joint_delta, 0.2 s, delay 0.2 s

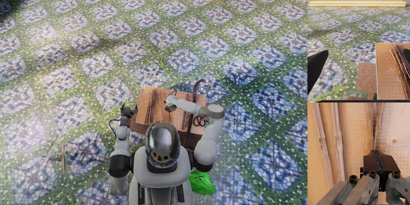R joints 6 61 -68 75 134 -31 54, 542 -121 12, 18 0 -98, 1 -100 0, 3. L joints 76 -80 -31 -116 -5 23 6, 539 212 210, 96 -14 -25, -15 -99 -1, 98. Camera -176 27 1479, 49 0 -87, -5 -100 -2

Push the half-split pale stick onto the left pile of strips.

R521514520525555525568497
